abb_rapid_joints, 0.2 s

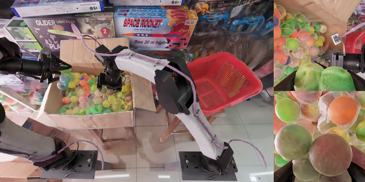R joints 49 142 124 -58 -19 45, 313 161 868, -10 39 -91, 9 -91 -40, 62. L joints 29 96 74 -66 51 9, 328 312 1000, 40 -67 -62, 15 -63 77, 57. Camera -25 1 1421, 52 1 -85, 1 -100 -1
T_ROB_R: MoveAbsJ [48.6,142.3,124.4,-57.8,-19.5,45.0], vmax, fine, tool0;
T_ROB_R: g_MoveTo 61.5;
T_ROB_L: MoveAbsJ [29.2,95.6,74.2,-66.4,51.3,8.5], vmax, fine, tool0;
T_ROB_L: g_MoveTo 57.5;

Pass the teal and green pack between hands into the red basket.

T_ROB_R: MoveAbsJ [48.8,142.7,121.5,-53.3,-19.0,45.5], vmax, fine, tool0;
T_ROB_R: g_MoveTo 21.4;
T_ROB_L: g_MoveTo 17.1;
